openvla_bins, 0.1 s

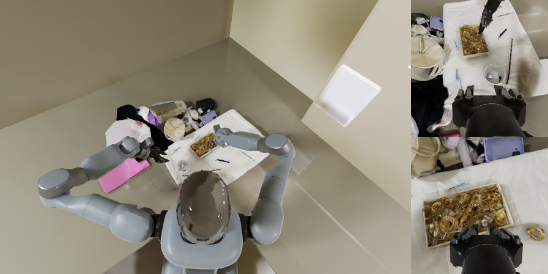R 57 60 1489, -16 22 96, 93 -30 23, 23. L -235 125 1302, 49 25 83, 45 75 -48, 49. Camera 1297, 2 -55 -83

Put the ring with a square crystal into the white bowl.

128 128 128 128 128 128 44 128 128 128 128 128 128 126
